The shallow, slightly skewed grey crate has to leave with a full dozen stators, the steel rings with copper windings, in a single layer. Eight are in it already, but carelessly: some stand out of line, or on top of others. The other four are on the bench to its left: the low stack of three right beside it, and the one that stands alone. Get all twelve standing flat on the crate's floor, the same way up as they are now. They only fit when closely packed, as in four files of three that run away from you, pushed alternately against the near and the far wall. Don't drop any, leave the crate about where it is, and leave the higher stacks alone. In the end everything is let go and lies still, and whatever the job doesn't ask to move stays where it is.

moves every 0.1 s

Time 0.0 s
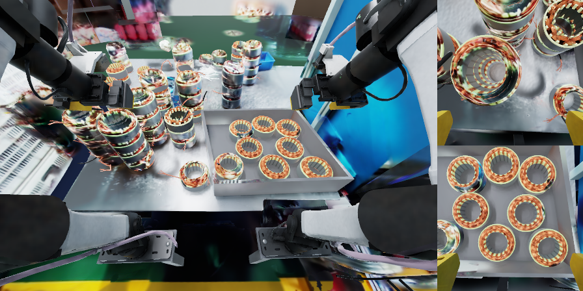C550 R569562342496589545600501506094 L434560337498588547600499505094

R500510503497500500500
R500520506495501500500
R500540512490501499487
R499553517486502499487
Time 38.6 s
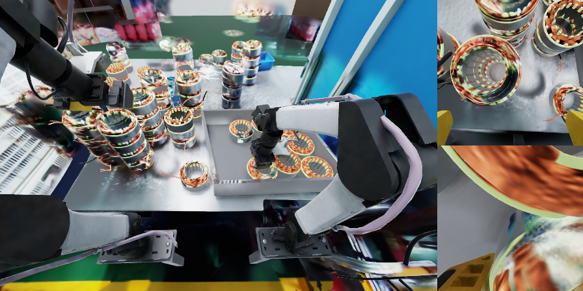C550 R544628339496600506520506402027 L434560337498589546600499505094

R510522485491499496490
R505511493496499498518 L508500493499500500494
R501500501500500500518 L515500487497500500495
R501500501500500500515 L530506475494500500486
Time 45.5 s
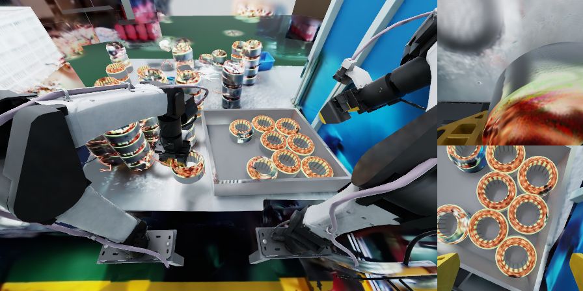C550 R588569344478588542589501546093 L470610323491599488600508495025

L510466514512499491490
L510470513512500492490
L508477509509500493490
L506487504505500495490
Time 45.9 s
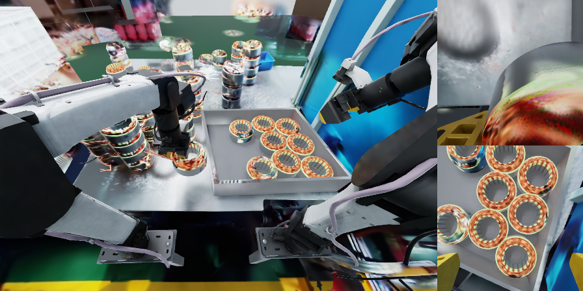C550 R588569344478588542589501546093 L472602327497600499600503496025

L504495501
L502499501
hold
hold
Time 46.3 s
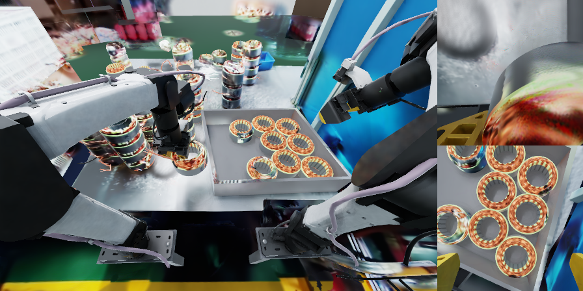C550 R588569344478588542589501546093 L472602326498600498600502496025

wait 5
L508500505
L516500510
L530501519
L542506525499500501490
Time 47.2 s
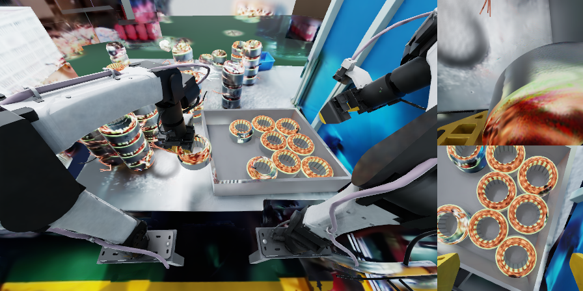C550 R588569344478588542589501546093 L478599331500600502600500494025

L551510528498499502490
L555510530498499502490
L556508533
L556507533500498502490
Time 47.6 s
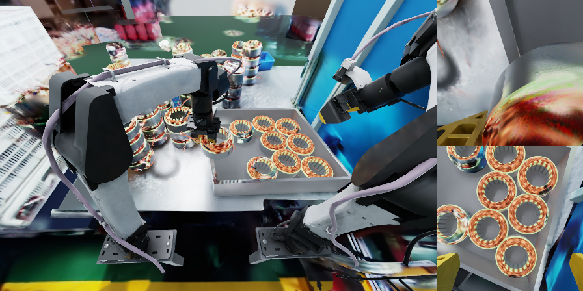C550 R588569344478588542589501546093 L496600343500600501600500491025

L551508530500497502490
L548508528501498502490
L537512521500498502490
L528516517499498502490
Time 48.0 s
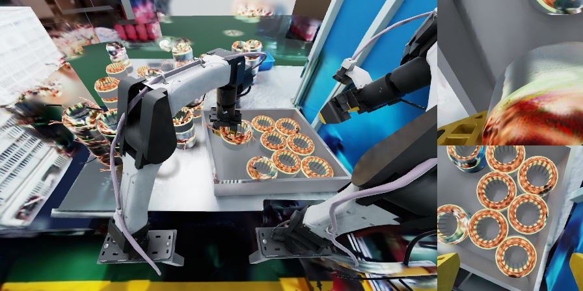C550 R588569344478588542589501546093 L512601352501600502600500491025

L515520509497498503490
L507521504496498503490
L503516500497498503490
L502510499498498502490
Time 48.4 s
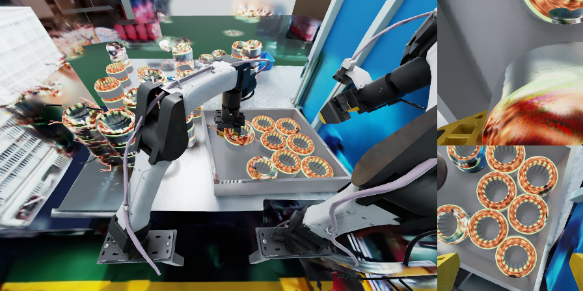C550 R588569344478588542589501546093 L514606354498600499600501492025

L501505499
L501503499
L501504499
L501504499
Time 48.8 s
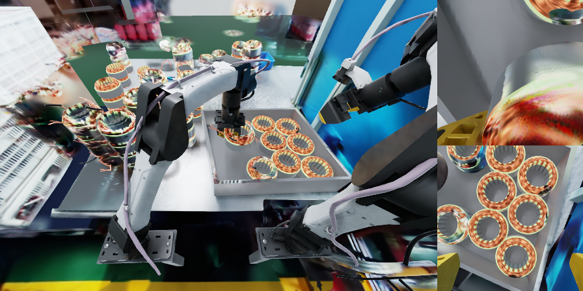C550 R588569344478588542589501546093 L514606354499600499600501492025

L501504499
L501504499
L501503499
L500502499
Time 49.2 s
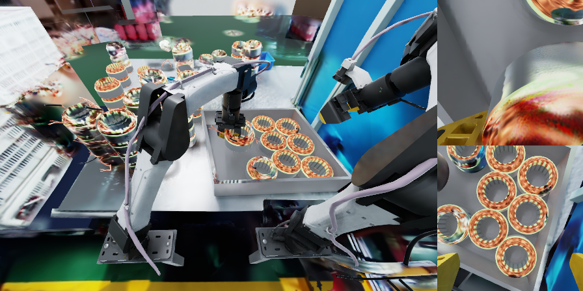C550 R588569344478588542589501546093 L515607354498600498600502493025

hold
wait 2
L499509500
L499519500
L498529499
